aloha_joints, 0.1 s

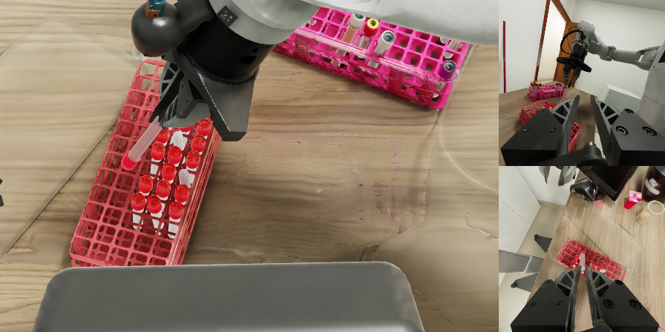R joints 2 -57 -6 -100 44 40 54, 365 60 207, -11 46 -88, 97 24 1, 10. L joints 151 -11 -114 -105 -81 -18 -68, 282 196 242, 23 -97 0, -93 -22 29, 25. Camera 6 -4 842, 44 -2 -90, -1 -100 1
[2.631, -0.188, -1.995, -1.830, -1.412, -0.312, -1.188, 0.31, 0.041, -1.000, -0.110, -1.737, 0.774, 0.696, 0.938, 0.12]

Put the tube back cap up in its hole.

[2.622, -0.146, -1.964, -1.865, -1.421, -0.337, -1.131, 0.32, -0.125, -0.775, -0.020, -1.797, 0.923, 0.520, 0.879, 0.00]
